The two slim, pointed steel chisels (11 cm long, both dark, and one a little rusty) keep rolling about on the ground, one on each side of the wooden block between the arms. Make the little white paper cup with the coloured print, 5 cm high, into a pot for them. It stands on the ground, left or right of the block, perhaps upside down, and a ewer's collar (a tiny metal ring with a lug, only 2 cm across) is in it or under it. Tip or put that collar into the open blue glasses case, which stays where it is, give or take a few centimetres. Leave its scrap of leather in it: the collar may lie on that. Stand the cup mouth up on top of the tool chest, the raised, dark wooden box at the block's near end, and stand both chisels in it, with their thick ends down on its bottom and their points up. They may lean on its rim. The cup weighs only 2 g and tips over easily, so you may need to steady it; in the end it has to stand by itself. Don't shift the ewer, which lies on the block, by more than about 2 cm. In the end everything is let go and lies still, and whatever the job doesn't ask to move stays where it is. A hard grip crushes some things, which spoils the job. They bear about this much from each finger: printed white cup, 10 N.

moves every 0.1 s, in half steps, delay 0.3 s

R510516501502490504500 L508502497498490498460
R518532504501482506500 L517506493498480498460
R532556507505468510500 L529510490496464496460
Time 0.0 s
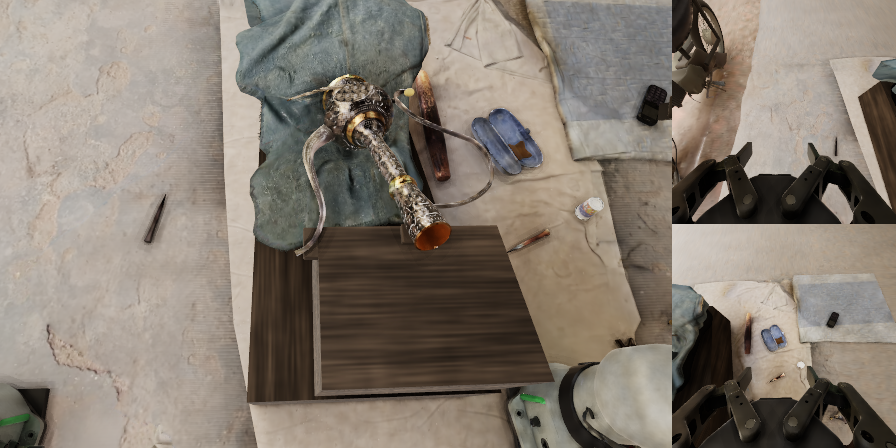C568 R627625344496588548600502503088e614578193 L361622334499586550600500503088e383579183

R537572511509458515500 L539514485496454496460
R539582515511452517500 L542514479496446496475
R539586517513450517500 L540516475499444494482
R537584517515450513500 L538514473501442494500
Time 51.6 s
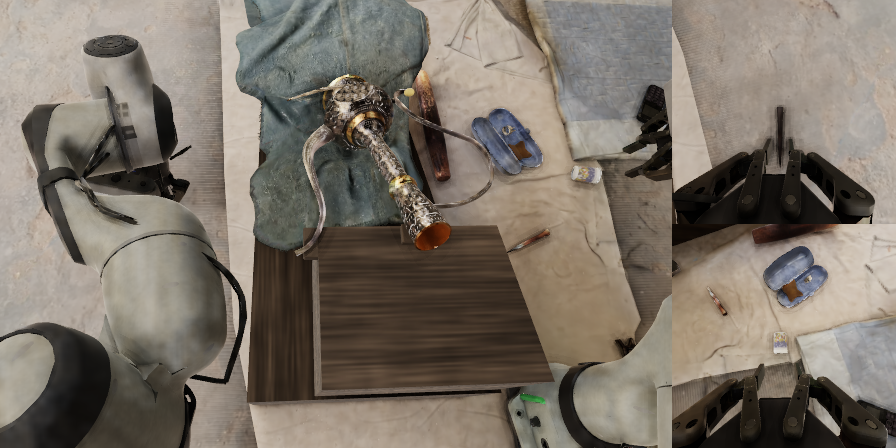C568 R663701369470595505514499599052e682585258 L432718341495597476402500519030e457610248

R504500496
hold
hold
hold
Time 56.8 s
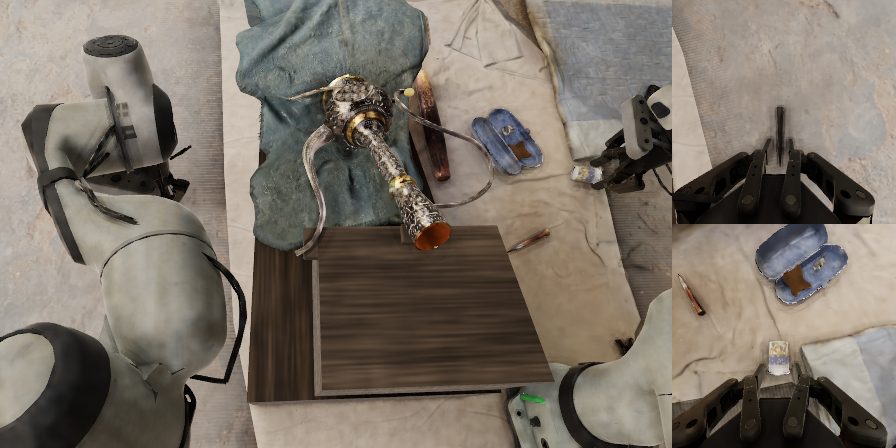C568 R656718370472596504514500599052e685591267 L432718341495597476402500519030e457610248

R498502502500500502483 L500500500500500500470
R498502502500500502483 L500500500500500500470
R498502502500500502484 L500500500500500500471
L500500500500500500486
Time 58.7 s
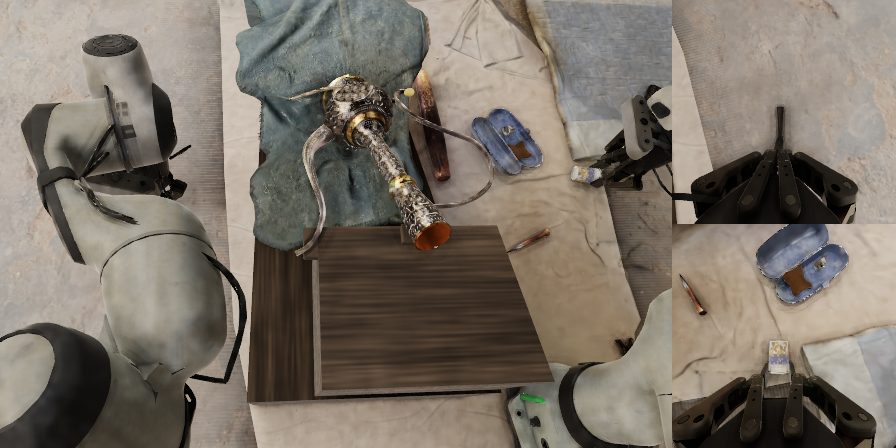C568 R656717369471596503513501599035e685591266 L432718341495597476402500519000e457610248

R485398465507490489500 Le504512496
R487430459503492488500 Le504514496
R480440446501488486500
R473446442503486484500
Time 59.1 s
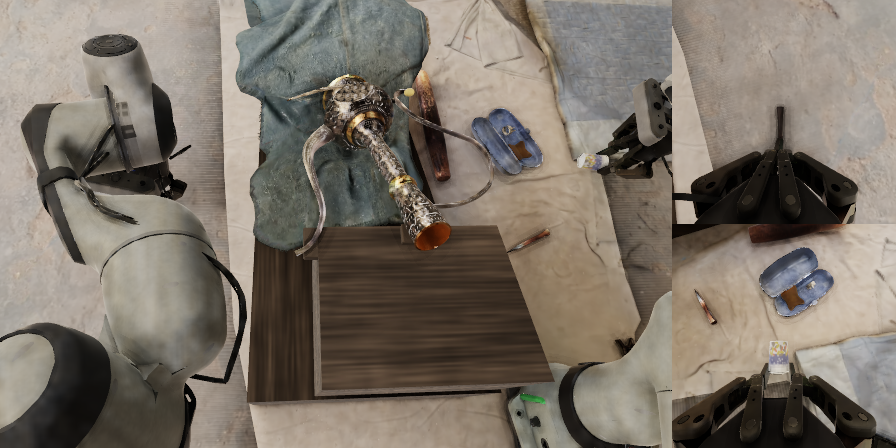C568 R653704371470595507511497599035e684588262 L432718341495597476402500519000e457610248

R463438437505482482500
R469448441505486484500
R469450437505484482500
R467452435506482480500
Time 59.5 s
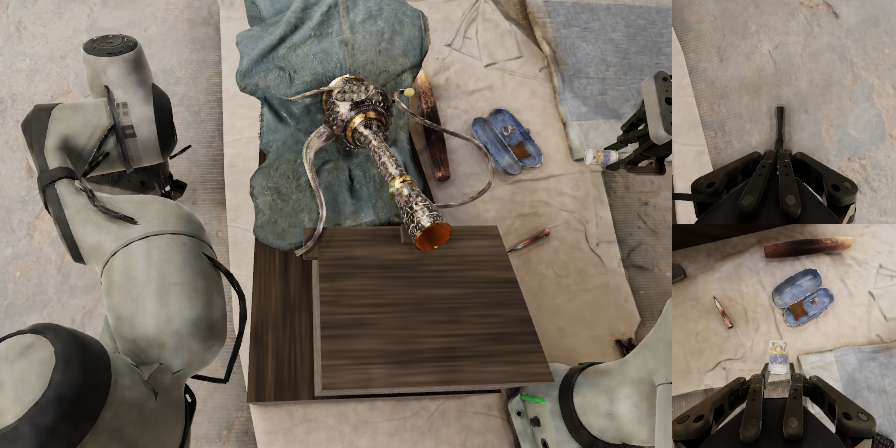C568 R649694367473596508504493600035e680582253 L432718341495597476402500519000e457610248

R462446433506480478500
R469458443504484480500 Le507526493
R469460443506484480500 Le507528491
R467458443506482480500
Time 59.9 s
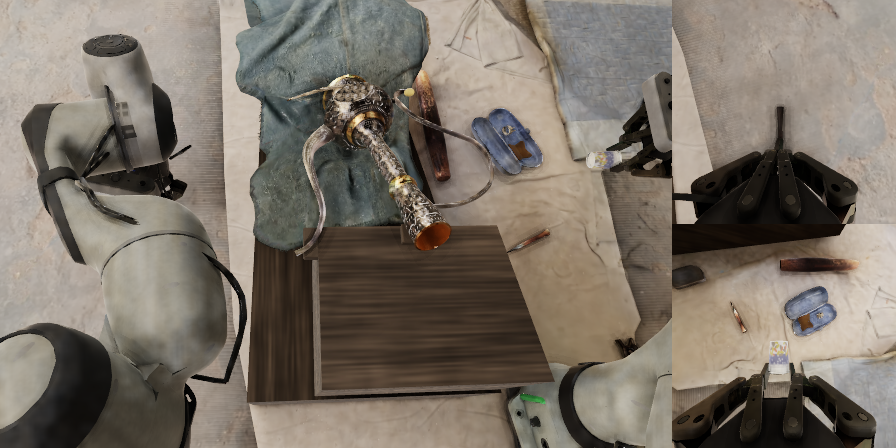C568 R643684360478597511495488599035e675577244 L432718341495597476402500519000e457610248

R461450440508478481500
R466458449507482485500
R460452448509482487500
R456448446511480489500
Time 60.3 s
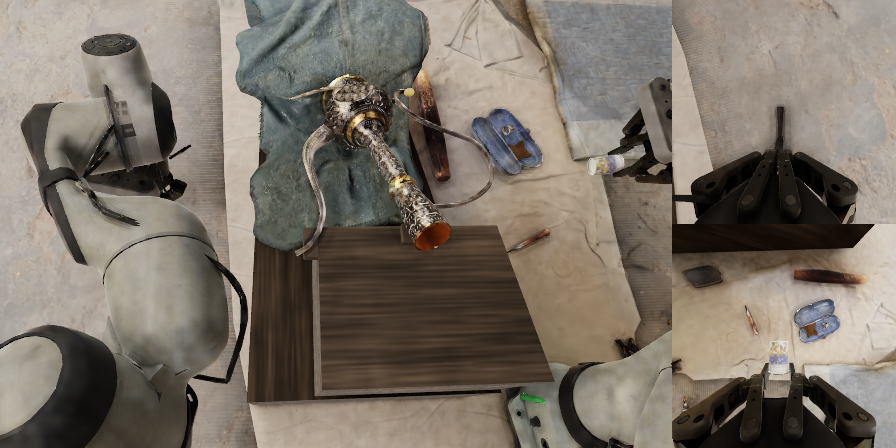C568 R638677353486598511484487598035e670574235 L432718341496597475402500519000e457611248

R449438441511478487500
R454448450511482491500
R452446448513482491500 Le507528489
R450446446511480491500 Le507528489
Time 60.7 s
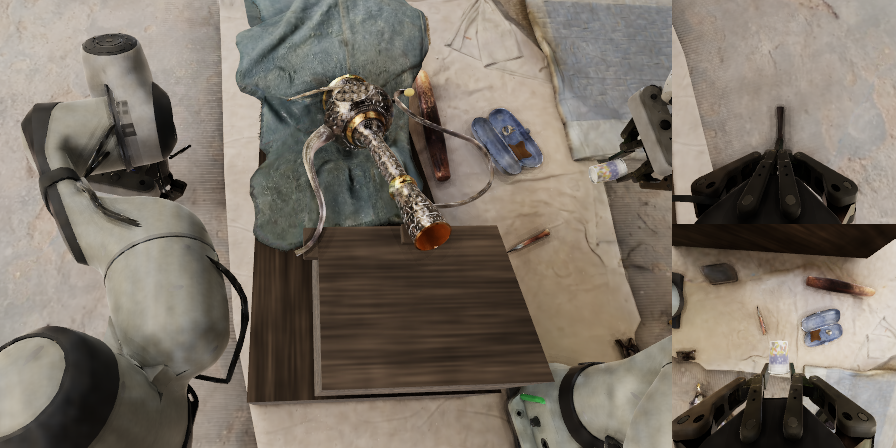C568 R633669346494599512474486595035e667574226 L432718341496597475402500519000e457612248

R445440439511478489500
R452450448511482491500
R452450446511482489500e522566448
R451452444511482489500e526568456
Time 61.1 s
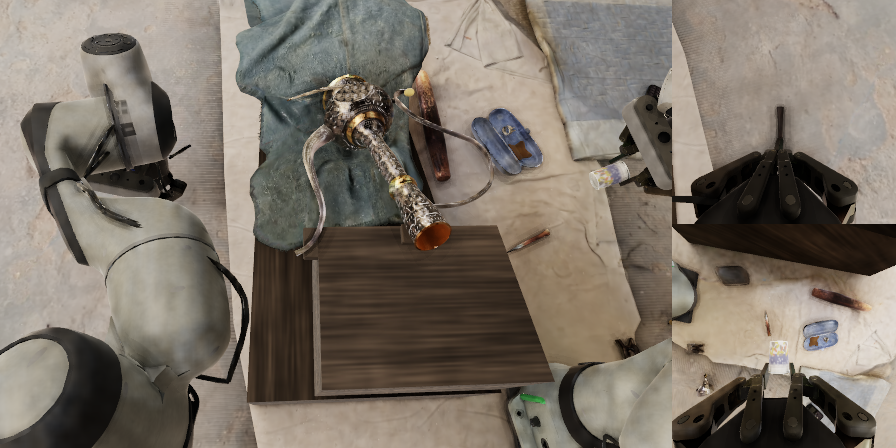C568 R626660340499599516463485592035e667579218 L432718341496597475402501519000e458612248

R443446439511478487500
R448456449511482491500
R446454451511482491500
R444454449511480489500
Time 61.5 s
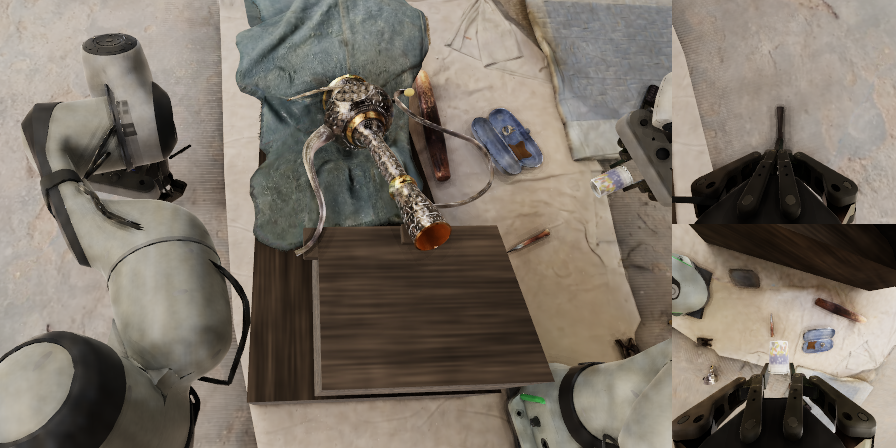C568 R620652334504598520454484587035e668585212 L432718341496597475402500519000e458613247

R436448444511478487500 Le507528489
R446458453511482489500 Le507530489
R446458453513482487500
R446458453513482487500
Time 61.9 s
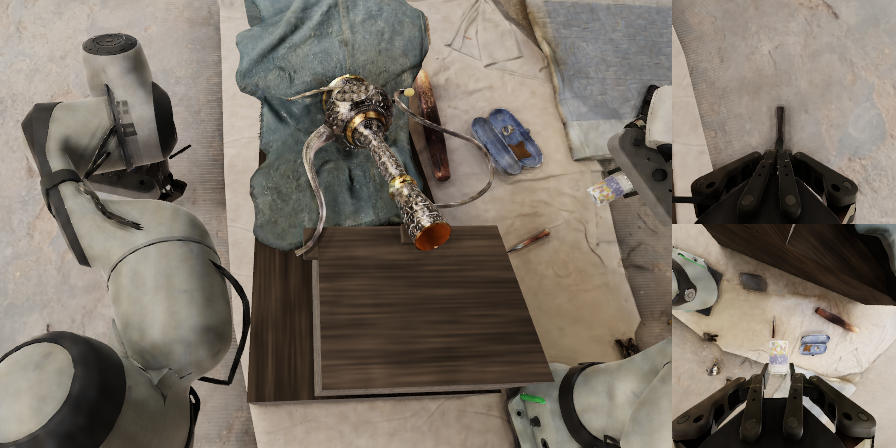C568 R613644327509596525444484581035e670590210 L432718341496597475402500519000e458614247

R440452447513480485500e534522527
R452460456511484489500e532518529
R447456457513486487500
R443454457515486487500
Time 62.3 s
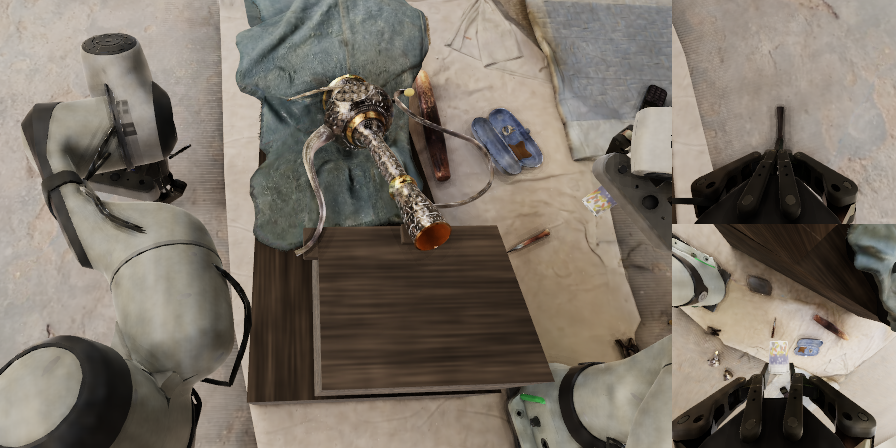C568 R605637321513594531435485574035e673592211 L432718341496597475402500519000e458615247

R436448450517486485500
R447458459513490489500
R445458461515490487500
R441458461515490485500 Le505528488
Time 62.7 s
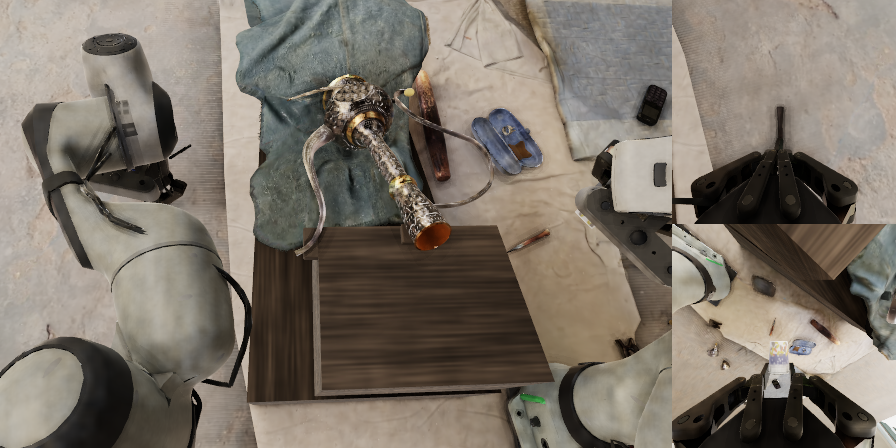C568 R597631314517591539426486566035e675592214 L432718341496597475402500519000e458615247

R431454456516488481500 Le505528488
R439462465513492483500
R433464466514492481500
R427464466514492481500
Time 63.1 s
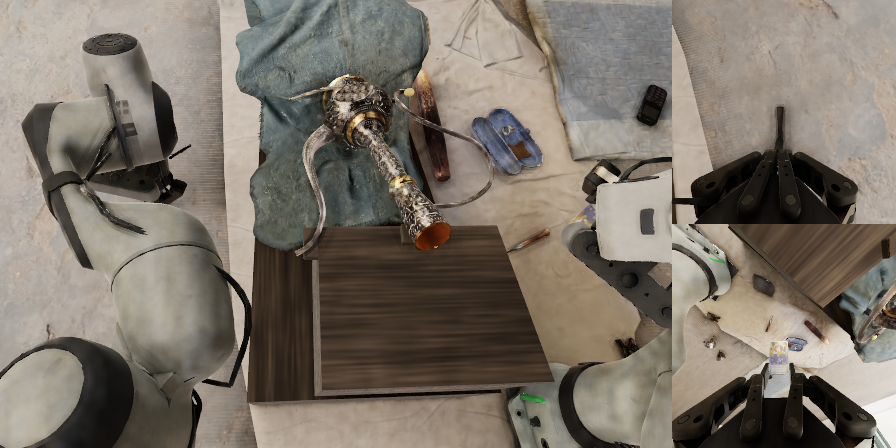C568 R590624308519586548420485558035e676591217 L432718341496597475402501519000e458615247

R419462459516490479500
R431468466513494483500
R427470464516494481500
R423470463516494481500
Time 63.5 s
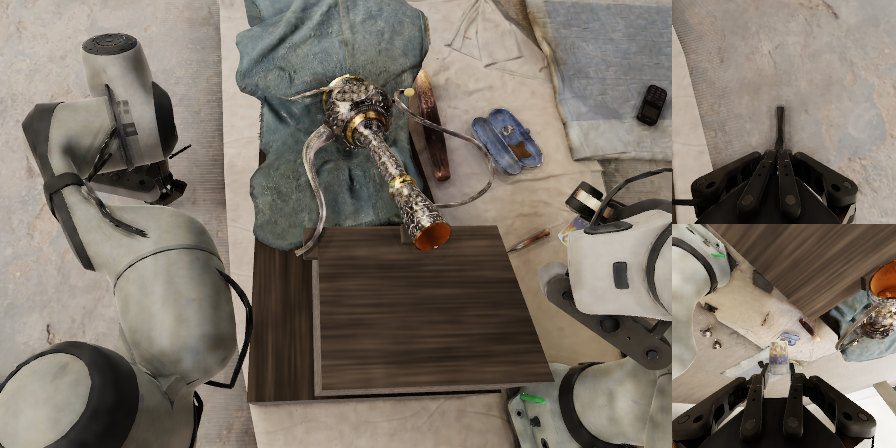C568 R581618302522579557415488550035e673586219 L432718341496597475402500519000e458617246

R415468459518492479500
R427474466515494483500
R423478465515494483500
R419478465517492483500
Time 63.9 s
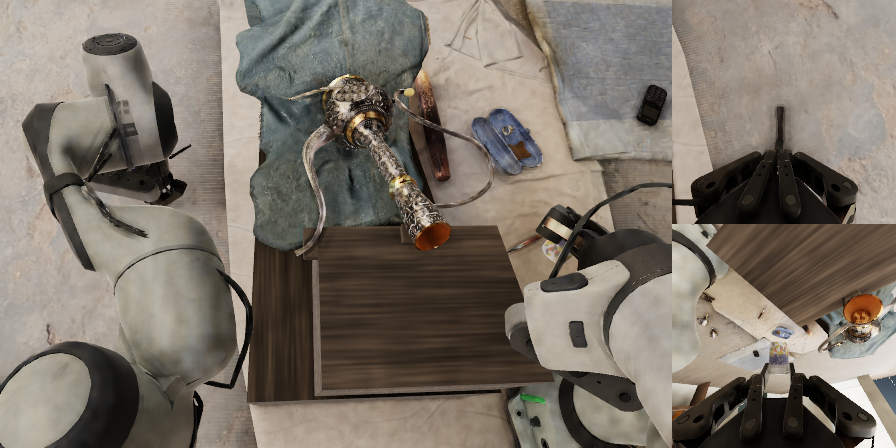C568 R572613296525572565411491544035e667579220 L432718341496597475402500519000e458617246

R411474462520490482500
R424476474519494484500
R420478477521494486500
R413478483523494486500
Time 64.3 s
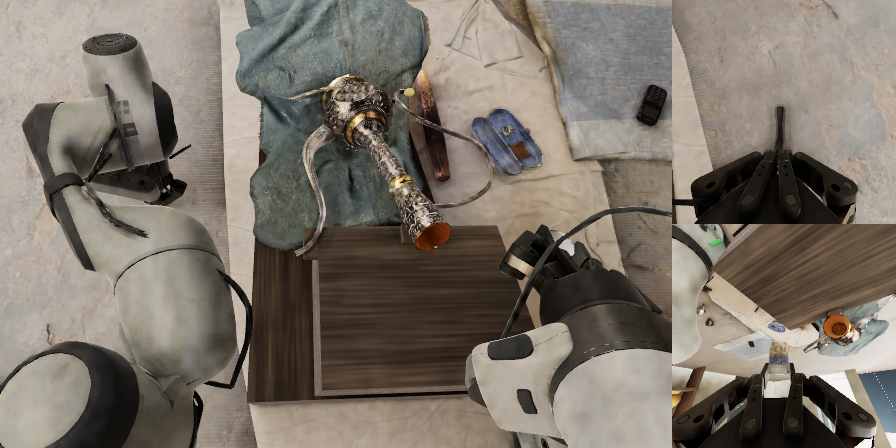C568 R562610289526564572407496537035e660572220 L432718341496597475402500519000e458617246

R403478482525492484500
R417482487523494486500
R413492489521492490500
R407500488523490494500
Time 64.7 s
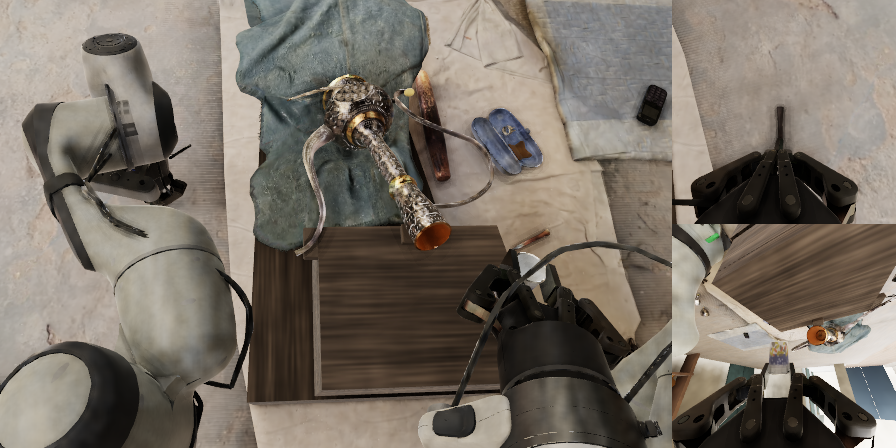C568 R552608283526556579405500531035e652566221 L432718341496597475402500519000e458617246

R399504485523488494500
R412506491520490496500
R410518492518490500500
R412526497518490502500
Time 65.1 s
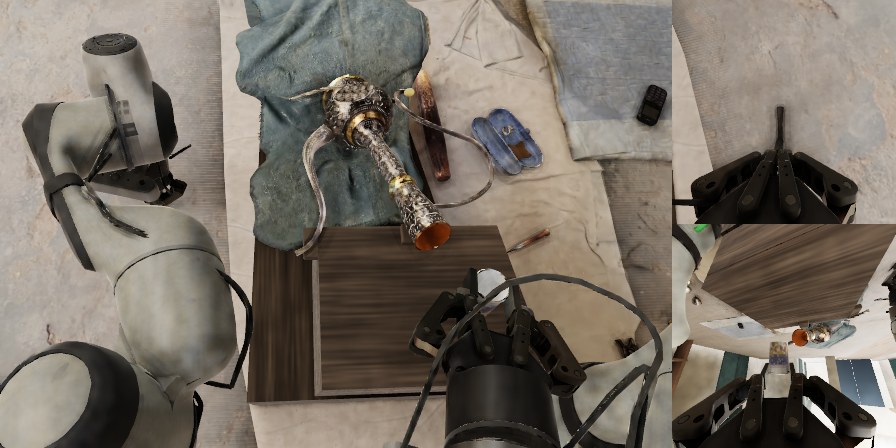C568 R542607278524547585403503525035e642562222 L432718341496597475402500519000e458617246

R414530497516490503500
R418530499514490503500
R430524502512492505500
R441524507510492505500
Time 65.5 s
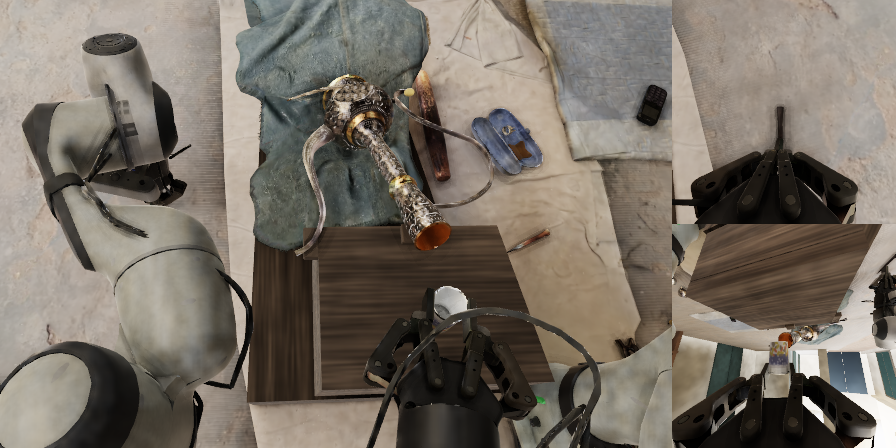C568 R532611275520540589402503521035e633558223 L432718341496597475402500519000e458617246

R449524510508494505500
R455522510506494504500
R459522511505494506500
R459520511505494506500
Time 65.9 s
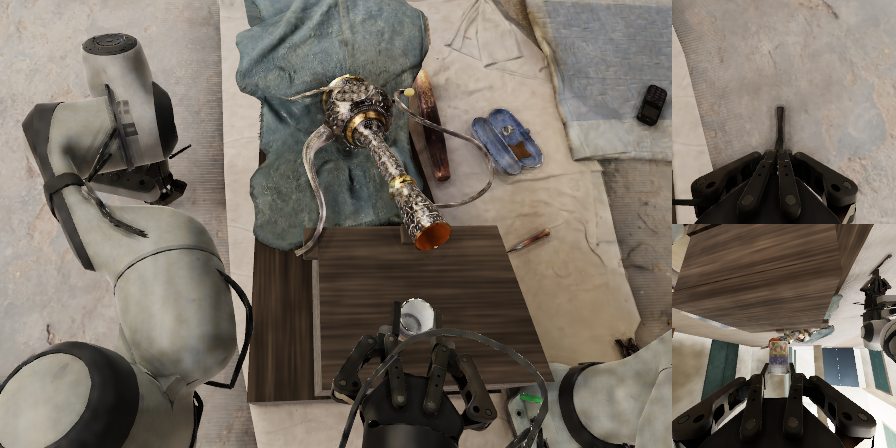C568 R527615273518537591402503518035e627556224 L432718341496597475402500519000e458617246

R461518511505494506500
R463520511508494505500
R463520511506494504500
R465516511506496504500
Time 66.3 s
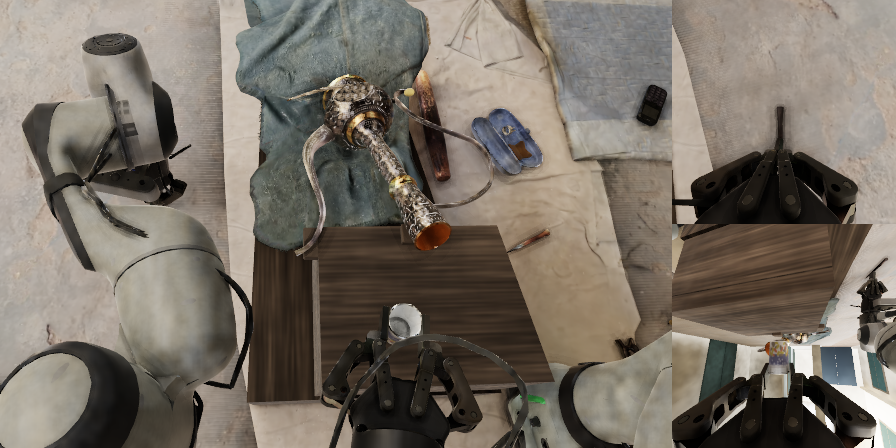C568 R525617273517537592402503517035e624556225 L432718341496597475402500519000e458617246

R469512513505496506500
R471506514503496506500
R473504514503496506500
R473502514503496506500
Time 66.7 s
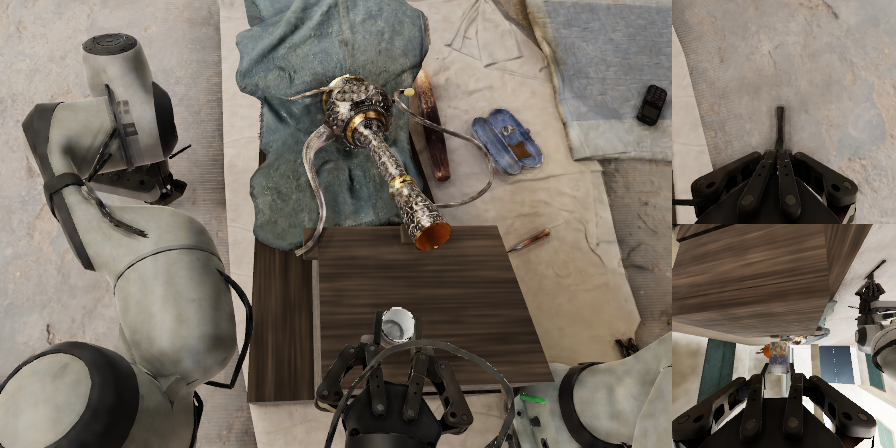C568 R524619272516536592401503516035e622555226 L432718341496597475402500519000e458617246

R473502514503496506500
R477504512
R485506509
R492504503
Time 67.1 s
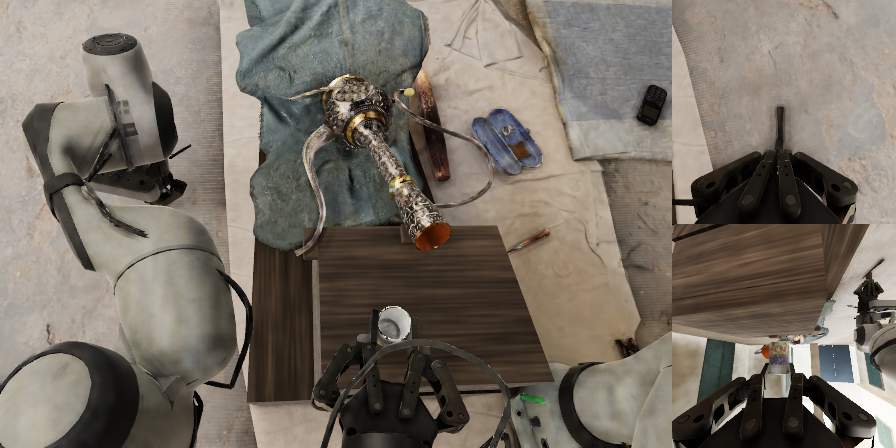C568 R522619273515535593401501515035e621555226 L432718341496597475402500519000e458617246

R496502500
hold
R502496498
R504496500
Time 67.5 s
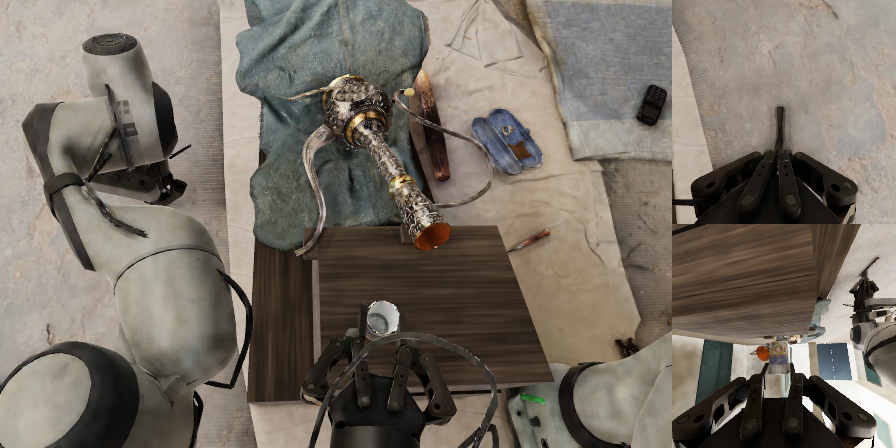C568 R520620274514535593401500515035e620554228 L432718341496597475402500519000e458617246

R504496500
R504496500
R504496500
R504496500
R504496500
R504496500
R504496498
R504496498
R504496498
R504496498
R504496500
R504496500
R504498500
R504498500
L500502500502500500524
L500502500502500500524
L500502500502500500524
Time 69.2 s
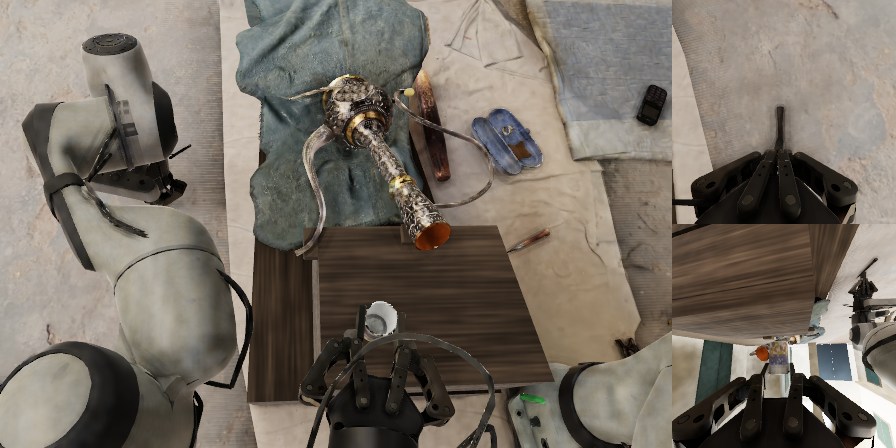C568 R520620274514535593401500515035e619554228 L432718341496597475402500519000e459617246

L500500500502500500511
L500494500
L502490500
L502490500
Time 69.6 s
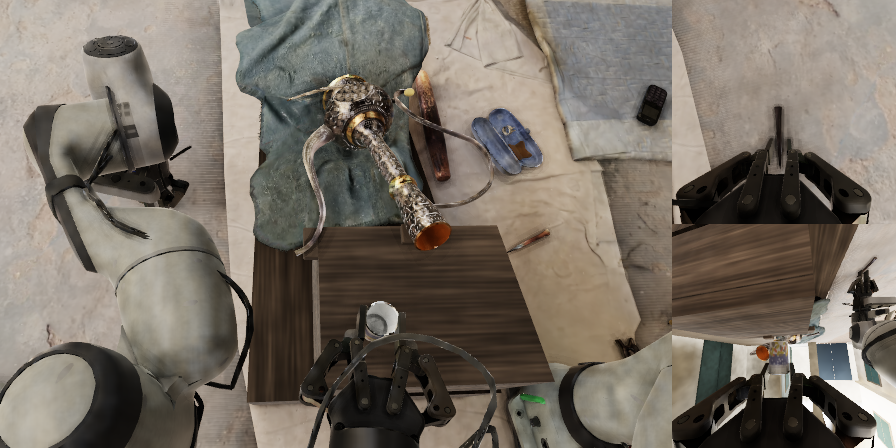C568 R520619274514535593401499515035e620554228 L432719341495597475402500519024e459618246

L502490500
L500492500
L500494498
hold
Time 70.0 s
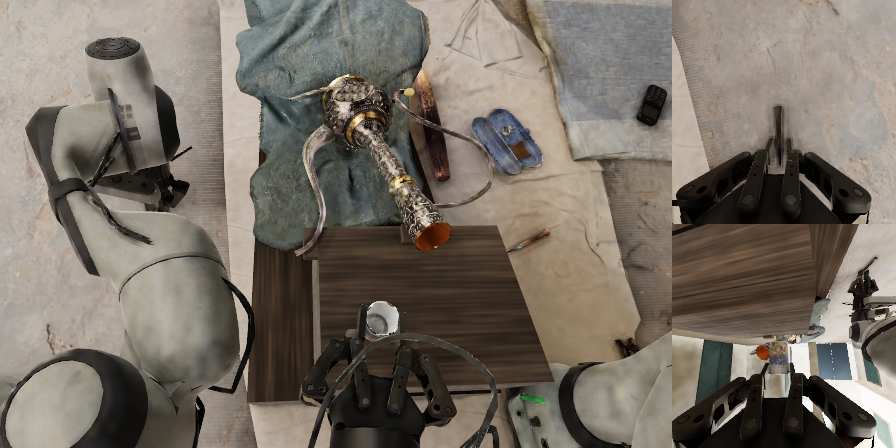C568 R520620274514534593401499515035e620554228 L432719341495597476402500520024e459619245

hold
hold
L500502496
L502504498
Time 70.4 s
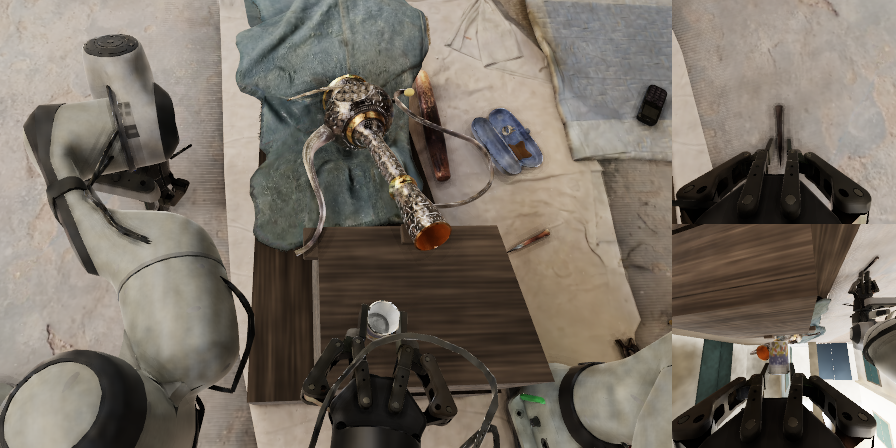C568 R520620274514534593401500515035e620554228 L432718341495597476402500519024e459619245

L502508498
L502510498
L502510498
L500510498
L500510498
L500510498
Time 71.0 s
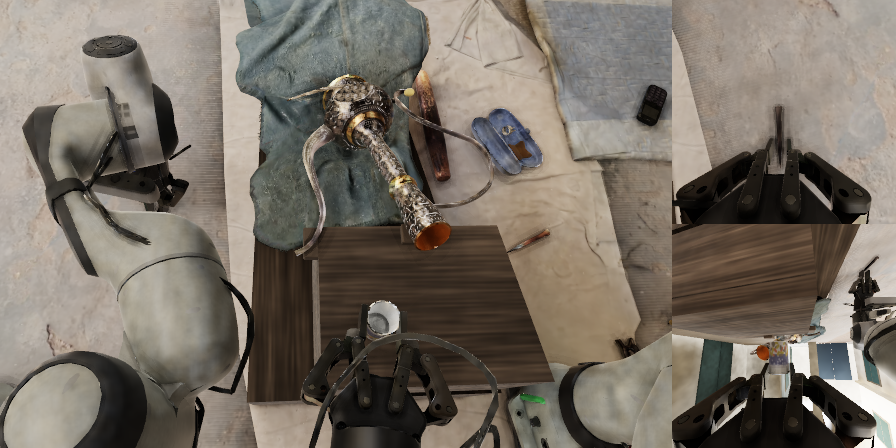C568 R520620274514534593401500515035e620554228 L432718341495597476402500519024e459619245

L500508500
L500506502
L500502504
L499502506
L499502506
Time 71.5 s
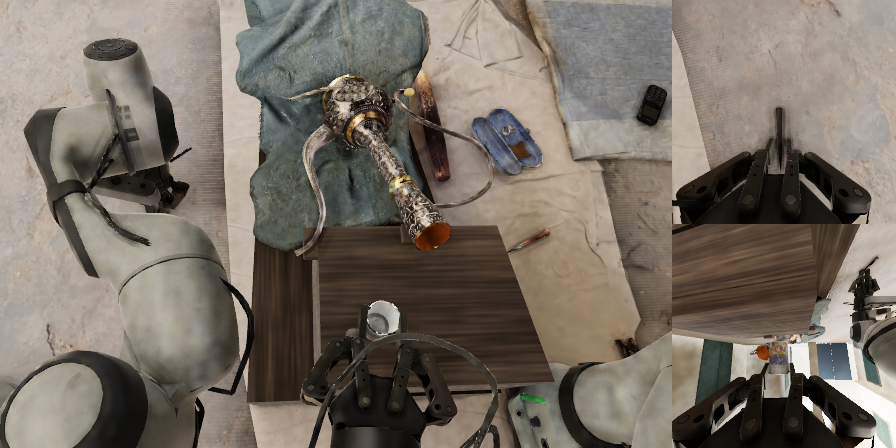C568 R520620274514534593401500515035e620554228 L432720340496597476402500519024e459619245

R500510500 L499502506502500500476
R500520500 L499502506502500500476
R500530500 L500502504500500500476
R500536500 L500502500500498500492
R498538498 L500502500500498500494
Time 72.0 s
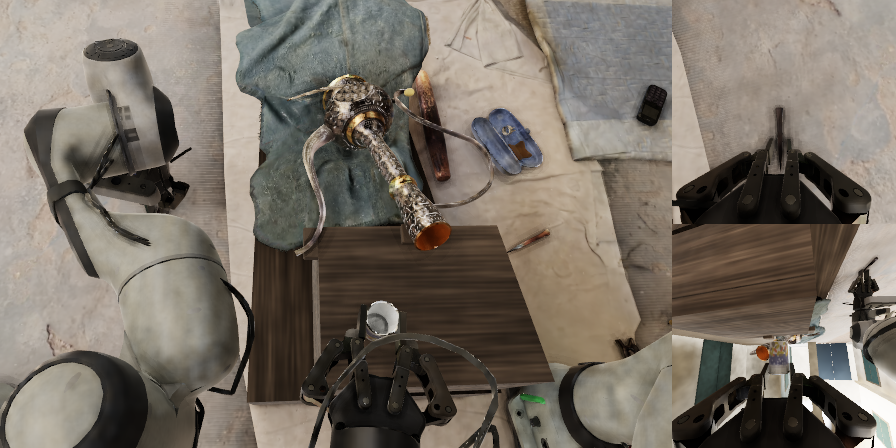C568 R520620274513534593401500514035e620554228 L432719341496597476402500519008e459619245

R496532496 L500502500500498500494
R494532496 L500502500500498500494
R492532497
R492534497
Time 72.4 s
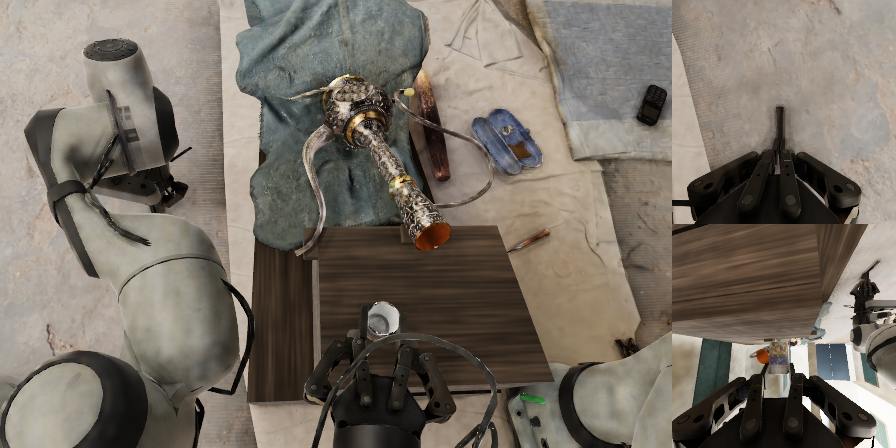C568 R521623274513534593401501513035e620554227 L432719341496597476402500519006e459619245

R490532499
R490534497
R488534497
R488532497
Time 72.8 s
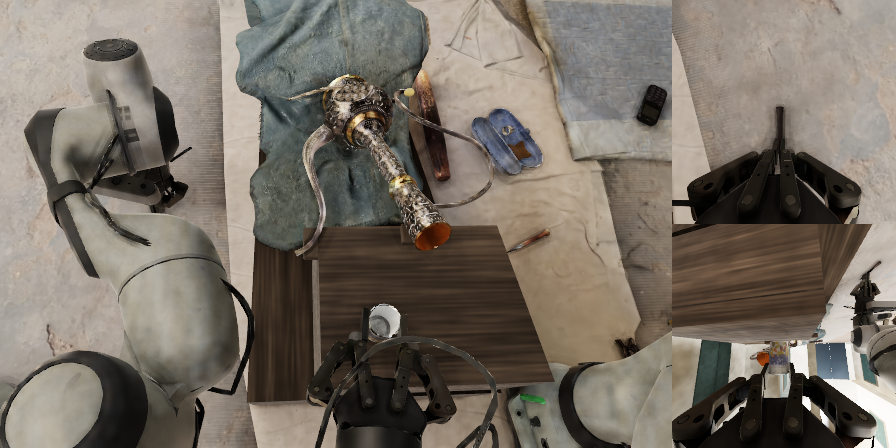C568 R522625274513533593401500513035e620554227 L432719341496597476402500519006e459619245

R486528497
R486524497
R486522497
R486522495
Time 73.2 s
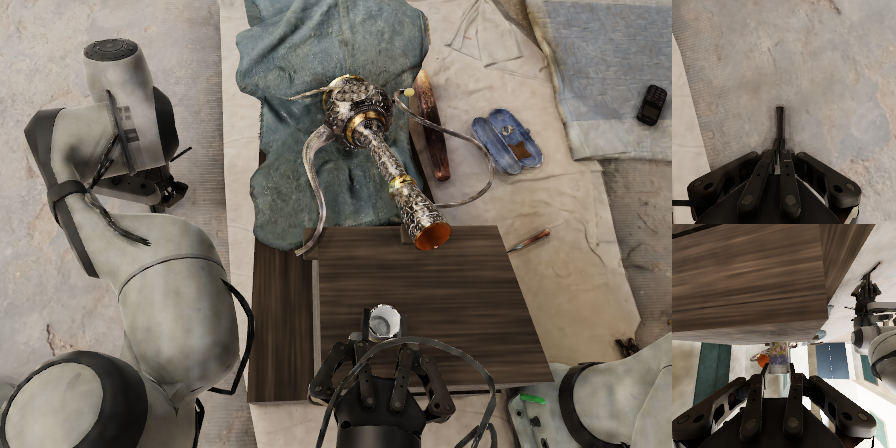C568 R522626274513533593401500513035e619554227 L432719341496597476402500519006e459619245

R486522495
R486520497
R488514497
R490506499
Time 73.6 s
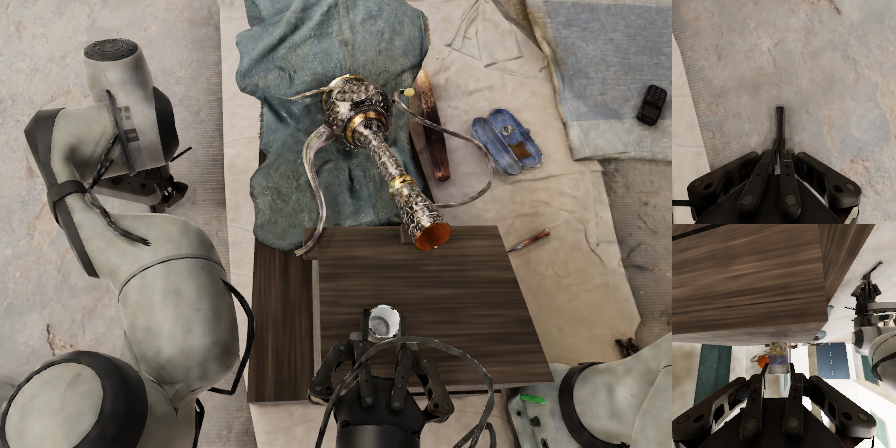C568 R522627274513533593401499514035e618554228 L432719341496597476402500519006e459619245

R492500499
R494500499
R496500502
hold
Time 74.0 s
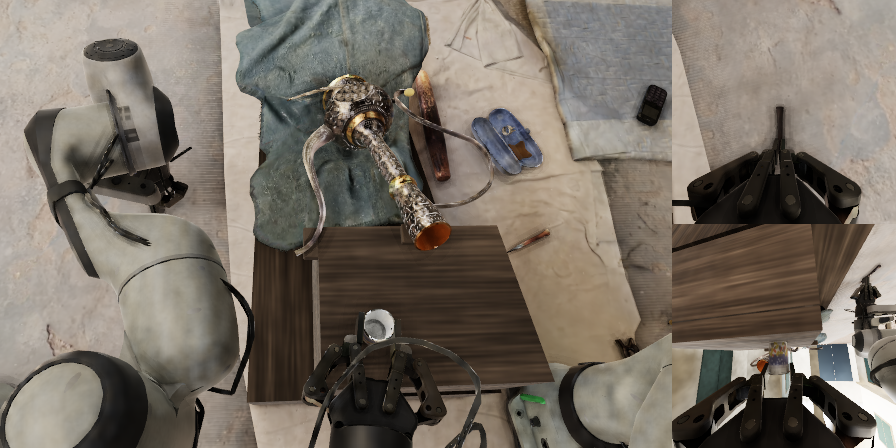C568 R521629274515535592401499516035e616554229 L432719341496597476402500519006e459619245

hold
hold
hold
R500500500502498500517 L500492500
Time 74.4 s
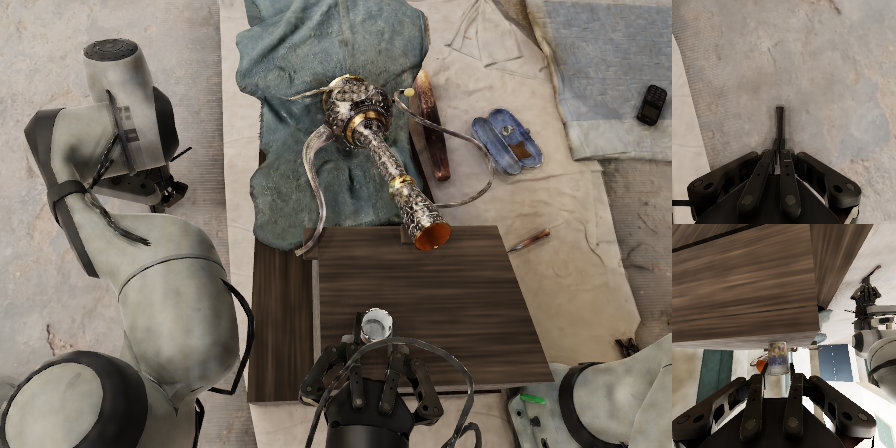C568 R520629274514535593401500515035e615553230 L432719341496597476402500519006e459619245

R500500500502500500517 L500484500
R502500500502500500516 L500468500
R504498502 L502452498
R502492494 L505432492500502498494
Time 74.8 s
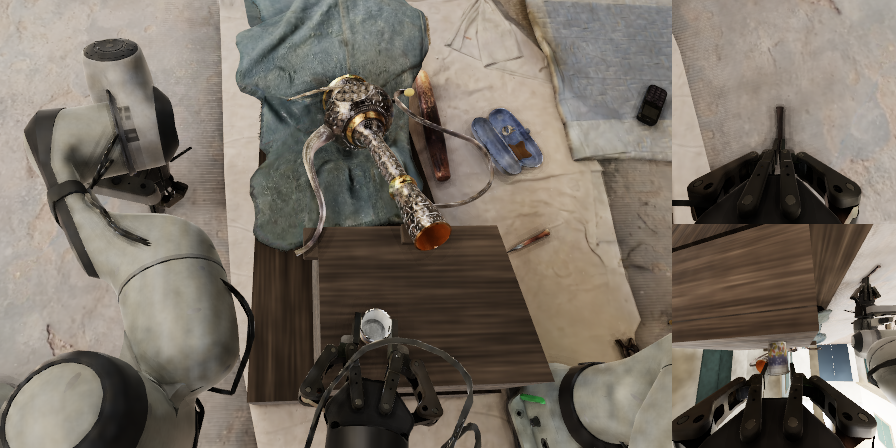C568 R520629274514535593401500515049e615553230 L432719341495597477402500519006e459619245

R502488482 L509418483498504496494
R498474458 L515410467499508492494
R495458435 L520408454499512490494
R502442432498506506500 L523410442499516486494
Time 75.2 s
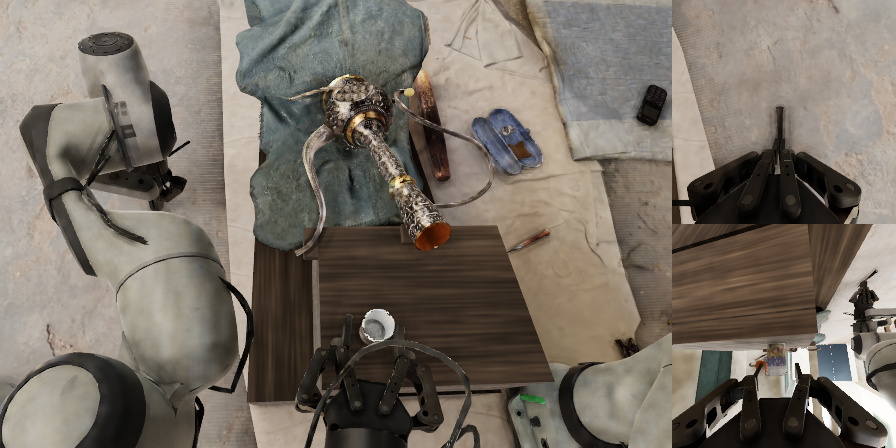C568 R520630273513535593401499514052e614553231 L432715343496598479402500519006e459618244

R511434437493512513500 L526416434502520482494
R537444467488522525500 L528422430502520480494
R561454489485528533500 L526426428502522478494
R581460511487532541500 L528430428504522478494
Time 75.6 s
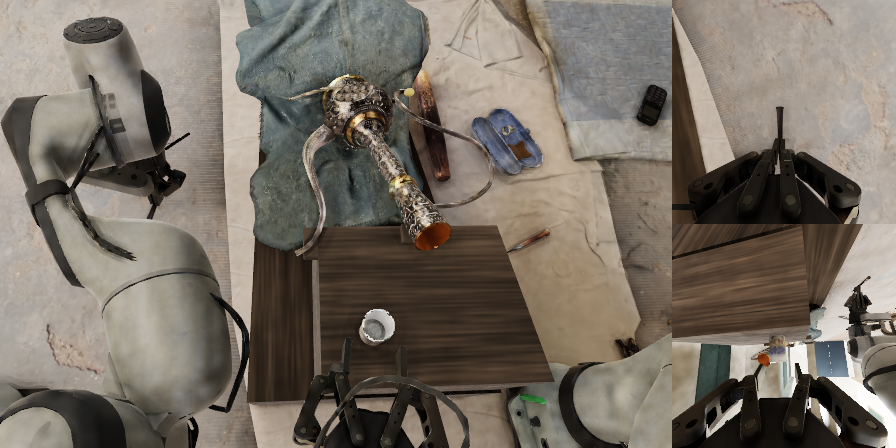C568 R518623265512532594401496513052e615554230 L435705340499599484403503525006e457614237

R594458522488534545500 L528432430504522478494
R600462527492534547500 L532434434504522476494
R602468531492534549500 L533436437506522476494
R602474531494536550500 L535438439506522476494
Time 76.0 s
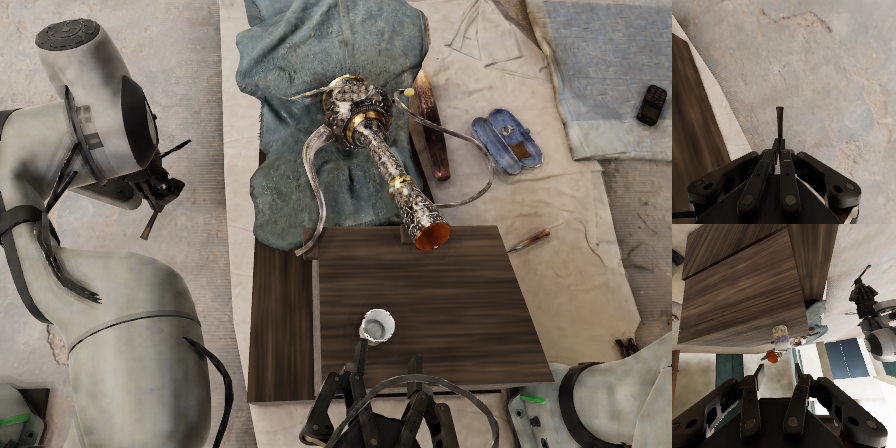C568 R524618266519541589406482529052e620555228 L439696333505599488407509535006e454609225

R600478532492536547500 L535438441506522474494
R596484532492536547500 L537438443506522474494
R592488532492536547500 L537436443504522474494
R588492529492536547500 L539436443504522474494
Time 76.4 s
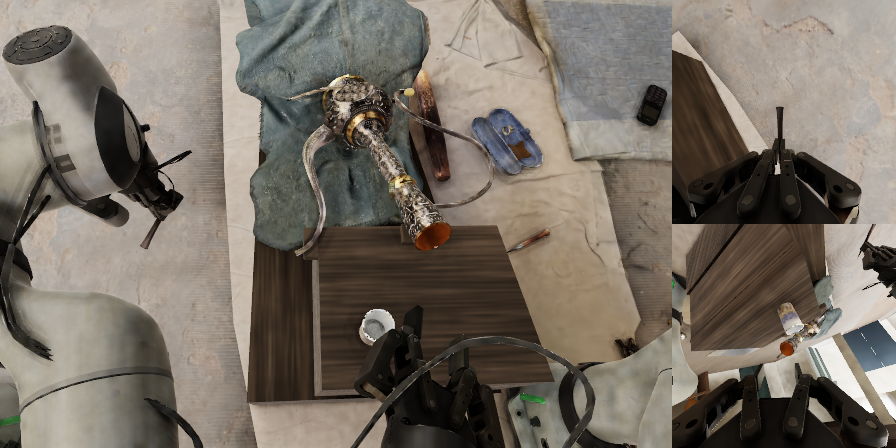C568 R536614272526547584419463545052e633558223 L444688327512599493412514545006e449606214

R586496527490538547500 L541434443502522474494
R582500527490538547500 L541434445502522472494
R580502527490538545500 L541434445502522472494
R576504528492540546500 L541432447502522474494
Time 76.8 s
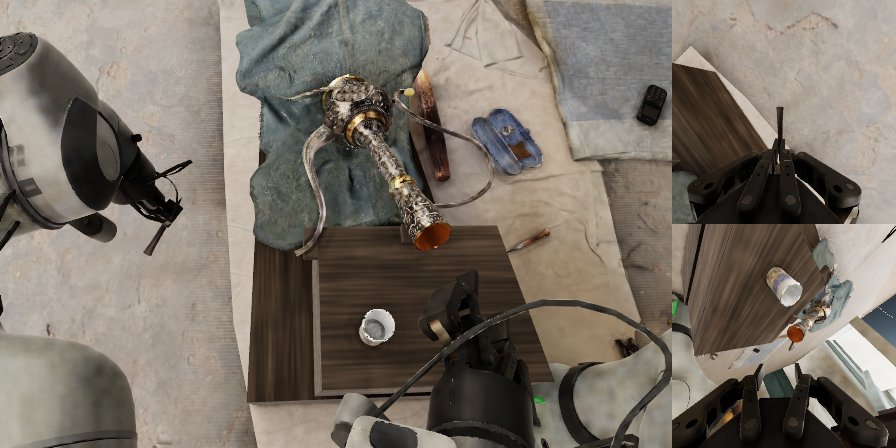C568 R547611279532553578438449560052e641563219 L449680321521598497419519555006e443603205

R574506528492540544500 L541432447502522474494
R570508528492542544500 L542430449502522474494
R566510528492542544500 L542430451504522474494
R564512525492544544500 L542430453504522474494
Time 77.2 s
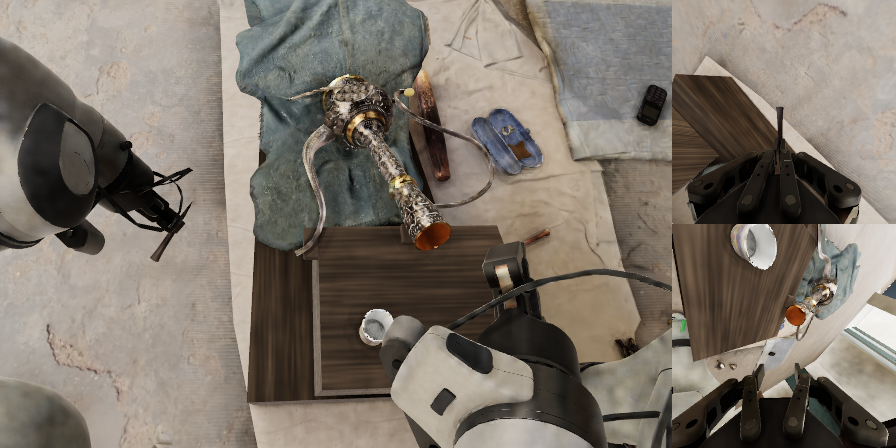C568 R557611285537561570463440571052e647567215 L455671315531595499427525564006e437601198

R560514525492544542500 L540430453504522476494
R558516523492544542500 L540430455504522476494
R554518523493546540500 L540428457504522476494e456478474
R552520522495546540500e493540445 L540428459506520476494e458478474
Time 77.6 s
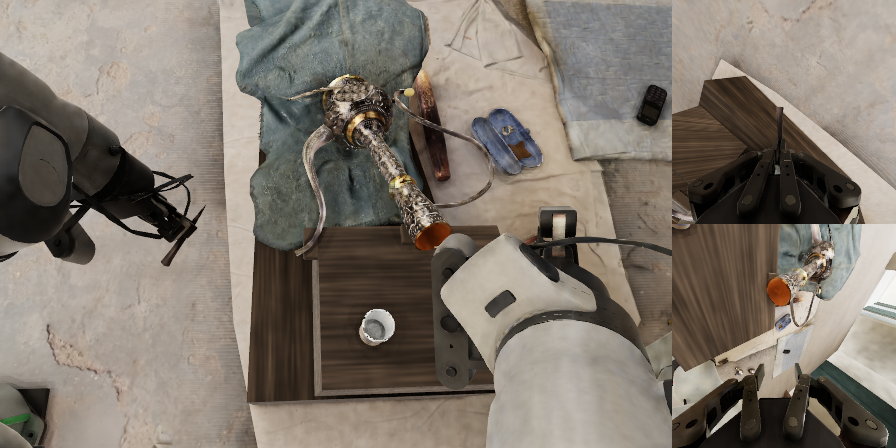C568 R566611292542568561490437577052e648570211 L462661310542591499437530572006e432599192

R548522522495546538500e486536447 L538428457506520476494
R546524522495546536500 L540428457504520476494
R544524520497548536500 L538428457504522476494
R542528520497548536500 L538428459504522476494
